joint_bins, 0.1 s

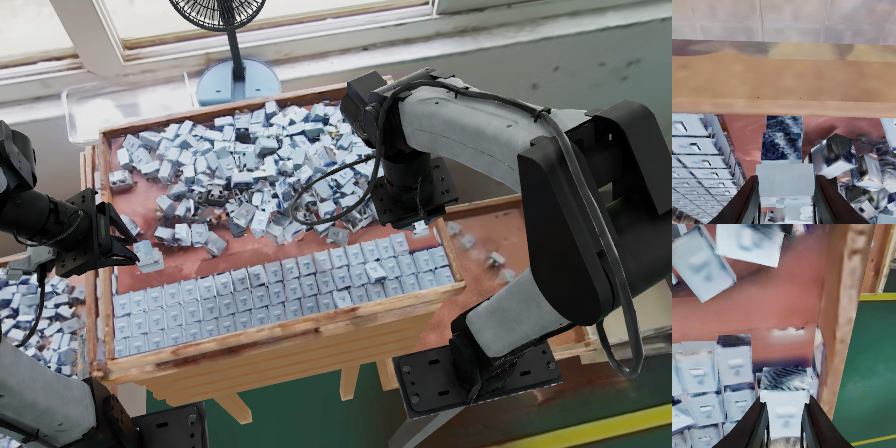R joints 17 84 50 -61 12 16, 207 -204 70, -3 -22 -97, 3 -97 22, 19. L joints 10 95 53 -54 27 -81, 254 197 57, 0 -46 -89, 100 3 -2, 28. Camera -116 -6 737, 45 -11 -88, -22 -97 1

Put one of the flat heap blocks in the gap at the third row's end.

127 128 126 130 128 127 15 128 128 128 128 128 128 45
